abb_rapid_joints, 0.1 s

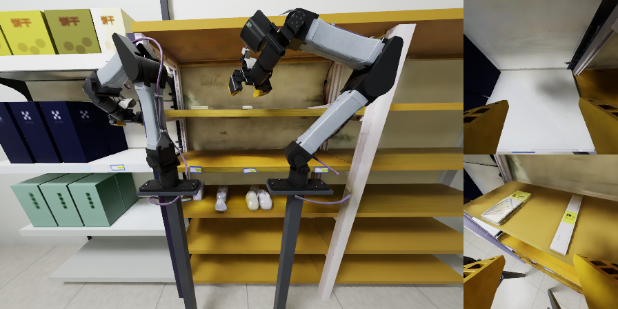R joints 82 52 73 -67 44 37, 142 -49 327, 76 39 -51, 45 -89 -1, 92. L joints 64 90 73 -40 48 48, 272 510 209, 83 0 -56, 1 -100 1, 93. Camera -445 -4 264, 95 2 -31, 1 -100 -2
T_ROB_R: MoveAbsJ [82.1,52.3,73.2,-66.8,44.4,36.6], vmax, fine, tool0;
T_ROB_R: g_MoveTo 92.3;
T_ROB_L: MoveAbsJ [64.2,89.7,72.7,-40.0,48.3,48.1], vmax, fine, tool0;
T_ROB_L: g_MoveTo 92.7;

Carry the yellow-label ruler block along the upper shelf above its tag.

T_ROB_R: MoveAbsJ [85.7,49.7,69.2,-61.2,38.3,30.6], vmax, fine, tool0;
T_ROB_R: g_MoveTo 93.0;
T_ROB_L: g_MoveTo 93.0;
